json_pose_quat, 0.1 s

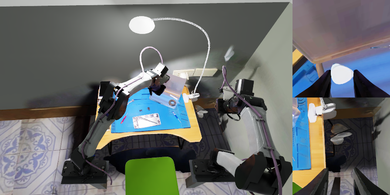R 252 -348 176, 49 1 -87, 1 -100 -1, 31. L 451 -62 41, 34 -24 -91, -65 -75 -4, 28. Camera -179 45 891, 56 -3 -83, -2 -100 3
{"right": {"position": [0.252, -0.348, 0.176], "rotation": [0.006, -0.967, -0.005, -0.254], "gripper": 0.031}, "left": {"position": [0.451, -0.062, 0.041], "rotation": [0.054, 0.914, -0.346, 0.204], "gripper": 0.028}}

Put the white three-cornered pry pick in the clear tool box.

{"right": {"rotation": [0.006, -0.967, -0.004, -0.253]}, "left": {"position": [0.464, -0.067, 0.048], "rotation": [0.054, 0.913, -0.329, 0.234], "gripper": 0.024}}
